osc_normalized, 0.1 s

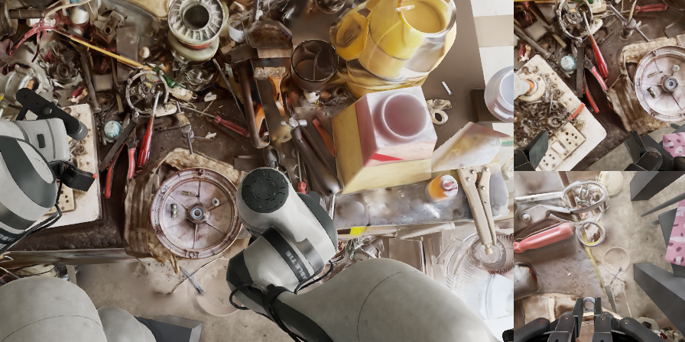R 316 74 103, -3 -1 -100, -100 8 2, 16. L 335 440 250, 14 -10 -98, -37 -93 4, 89. Camera 187 60 1212, 21 4 -98, 20 -98 0

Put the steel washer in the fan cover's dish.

[-0.008, 0.078, -0.015, 0.001, 0.000, 0.045, 1.00, -0.002, -0.001, -0.004, 0.003, -0.002, -0.002, -1.00]
